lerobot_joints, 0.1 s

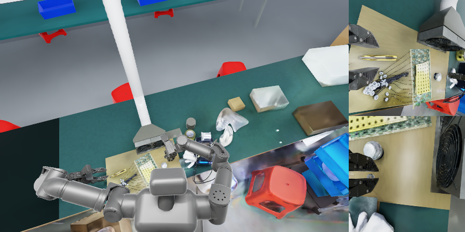R joints -62 -20 80 -86 -142 49 -79, 370 4 61, 2 2 -100, 42 -91 -1, 14. L joints 31 111 -53 -87 60 -57 -24, 230 454 114, 34 -62 -71, -88 -48 0, 43. Camera -86 -45 1424, 52 2 -85, 3 -100 -1
{"right_j1.pos": -62.0, "right_j2.pos": -20.2, "right_j3.pos": 80.3, "right_j4.pos": -85.6, "right_j5.pos": -141.5, "right_j6.pos": 49.4, "right_j7.pos": -79.2, "right_grip.pos": 13, "left_j1.pos": 30.9, "left_j2.pos": 111.5, "left_j3.pos": -52.6, "left_j4.pos": -86.8, "left_j5.pos": 59.8, "left_j6.pos": -57.5, "left_j7.pos": -24.1, "left_grip.pos": 39}

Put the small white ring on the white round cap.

{"right_j1.pos": -61.4, "right_j2.pos": -17.5, "right_j3.pos": 80.9, "right_j4.pos": -86.8, "right_j5.pos": -142.2, "right_j6.pos": 45.9, "right_j7.pos": -81.9, "right_grip.pos": 9, "left_j1.pos": 30.9, "left_j2.pos": 111.5, "left_j3.pos": -52.6, "left_j4.pos": -86.8, "left_j5.pos": 59.8, "left_j6.pos": -57.5, "left_j7.pos": -24.1, "left_grip.pos": 40}
